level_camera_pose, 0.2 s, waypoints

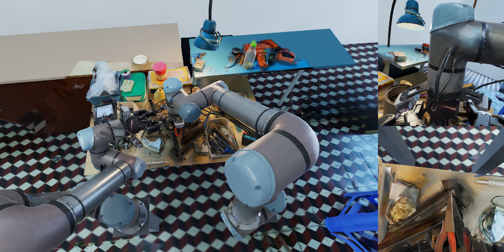R -59 883 485, 3 99 -13, -98 0 -21, 45. L -129 708 462, 79 32 52, 60 -23 -77, 64. Camera 1006, -1 86 50, 100 1 0
R485721371503599487402500479045 L468677365579532552560477423064

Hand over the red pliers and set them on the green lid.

R485722371503599486402500478046 L467677365579532552559482421064
